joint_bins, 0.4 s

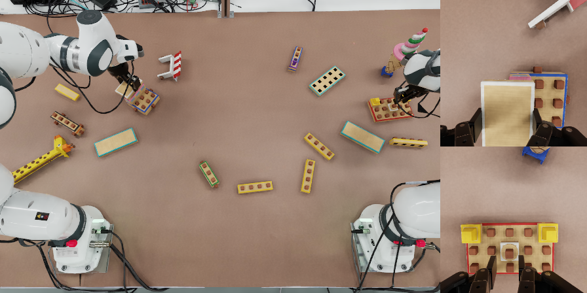R joints -7 8 -11 -143 7 152 -30, 458 -666 79, 2 1 -100, 14 -99 -1, 31. L joints -9 15 -5 -128 4 144 15, 530 398 87, 0 0 -100, -53 -85 0, 63. Camera -89 23 1038, 35 1 -94, 0 -100 -1

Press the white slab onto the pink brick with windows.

128 128 128 128 128 128 128 86 128 129 128 127 128 129 128 65
